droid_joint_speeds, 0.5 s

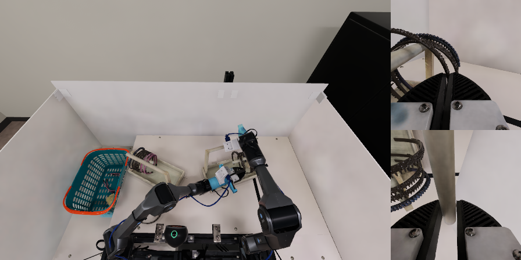R joints 9 91 -85 -24 58 -84, 429 -295 241, 57 -25 -78, 82 28 50, 17. L joints -58 143 -88 16 -53 -16, 319 -298 111, 35 -93 5, -93 -35 8, 2. Camera -61 -38 923, 64 0 -77, 1 -100 1

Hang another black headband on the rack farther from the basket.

[0.00, 0.00, 0.00, 0.00, 0.00, 0.00, 1.00, -0.01, 0.10, -0.18, 0.02, 0.08, -0.03, 1.00]
